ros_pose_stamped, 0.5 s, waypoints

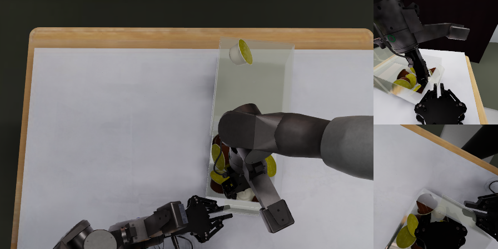R 316 -112 33, -19 -5 -98, -40 92 3, 39. L 266 -73 74, 26 -93 -26, -96 -27 0, 9. Camera 98 4 1235, 29 0 -96, 0 -100 0
right_pose: {position: {x: 0.3163, y: -0.1119, z: 0.0334}, orientation: {x: 0.205, y: -0.973, z: 0.006, w: 0.101}}
right_gripper: {position: 0.0392}
left_pose: {position: {x: 0.2664, y: -0.0725, z: 0.0740}, orientation: {x: 0.632, y: -0.482, z: 0.484, w: 0.366}}
left_gripper: {position: 0.0092}

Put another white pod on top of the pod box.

right_pose: {position: {x: 0.3265, y: -0.1140, z: 0.0740}, orientation: {x: 0.204, y: -0.974, z: 0.003, w: 0.101}}
right_gripper: {position: 0.0000}
left_pose: {position: {x: 0.2666, y: -0.0730, z: 0.0744}, orientation: {x: 0.632, y: -0.482, z: 0.482, w: 0.369}}
left_gripper: {position: 0.0000}
